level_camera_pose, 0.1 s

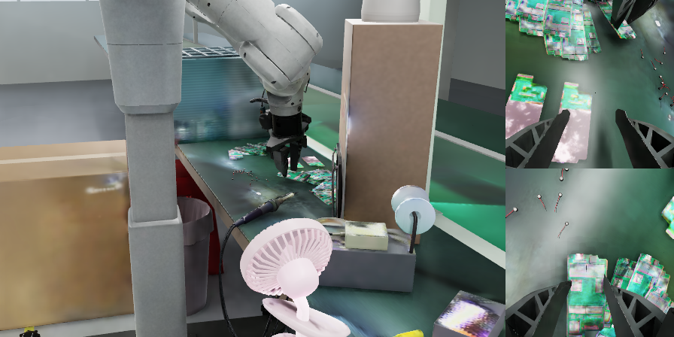R 90 417 1245, 8 98 19, 64 -20 74, 38. L 97 408 1406, 2 81 -58, -93 -20 -31, 53. Camera 450, 0 31 95, 100 0 0
R522604561508598519564480574038 L524602601502581442407480469053

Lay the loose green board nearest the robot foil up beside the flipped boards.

R520601562514594531560467573027 L524600599499574433412467465053
